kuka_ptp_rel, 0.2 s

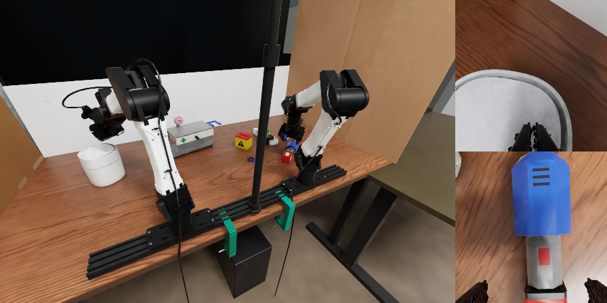R joints -19 67 36 -38 12 36, 221 -364 95, 25 -33 -91, -83 -55 -3, 61. L joints 19 103 74 -11 -16 -15, 458 463 192, 60 52 -61, 66 -75 1, 0. Camera -386 284 528, 77 -37 -51, -43 -90 0

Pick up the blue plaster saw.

R: PTP_REL {A1 -0.06, A2 0.10, A3 0.21, A4 -0.21, A5 -0.04, A6 0.06}
R: GRIP(62.1)
